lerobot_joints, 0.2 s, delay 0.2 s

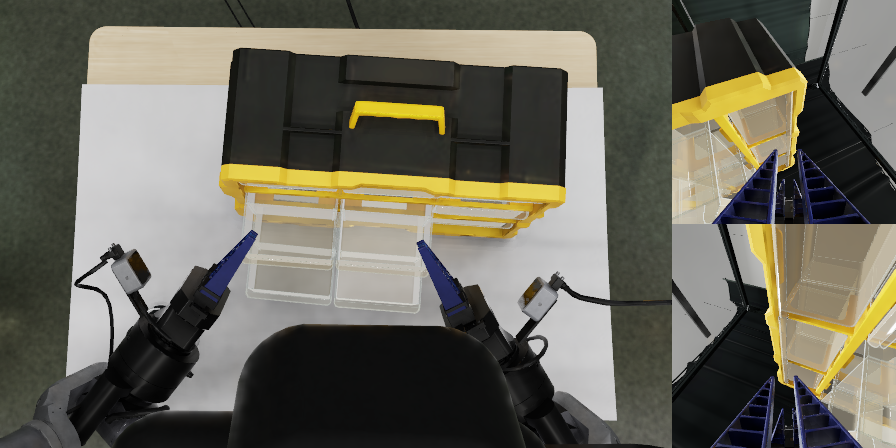R joints 13 -36 46 -86 -20 -66 -20, 256 -109 264, 81 47 35, 40 -2 -91, 21. L joints 1 44 -60 -85 34 -68 26, 268 99 261, 75 -57 34, -40 3 92, 22. Camera 134 -5 1233, 16 0 -99, 0 -100 0
{"right_j1.pos": 12.6, "right_j2.pos": -36.3, "right_j3.pos": 45.6, "right_j4.pos": -86.1, "right_j5.pos": -19.7, "right_j6.pos": -66.1, "right_j7.pos": -20.3, "right_grip.pos": 21, "left_j1.pos": 0.6, "left_j2.pos": 43.9, "left_j3.pos": -60.0, "left_j4.pos": -85.3, "left_j5.pos": 33.5, "left_j6.pos": -67.9, "left_j7.pos": 26.0, "left_grip.pos": 21}

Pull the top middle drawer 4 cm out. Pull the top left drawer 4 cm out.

{"right_j1.pos": 5.7, "right_j2.pos": -33.4, "right_j3.pos": 43.8, "right_j4.pos": -79.6, "right_j5.pos": -18.8, "right_j6.pos": -69.2, "right_j7.pos": -19.9, "right_grip.pos": 22, "left_j1.pos": -5.6, "left_j2.pos": 40.1, "left_j3.pos": -58.1, "left_j4.pos": -77.9, "left_j5.pos": 32.3, "left_j6.pos": -71.3, "left_j7.pos": 24.3, "left_grip.pos": 22}
